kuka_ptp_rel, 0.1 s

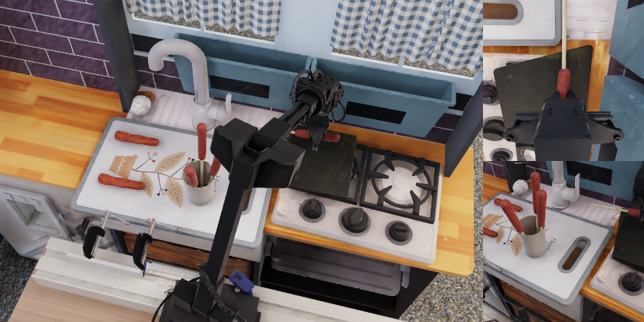R joints -17 25 -1 2 57 -108, 386 -116 76, 13 -2 -99, 99 0 13, 11. Camera -223 -94 878, 54 11 -84, 22 -98 1

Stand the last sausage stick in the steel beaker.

PTP_REL {A1 1.95, A2 -2.66, A3 2.41, A4 -4.49, A5 -1.44, A6 2.53}
GRIP(6.1)
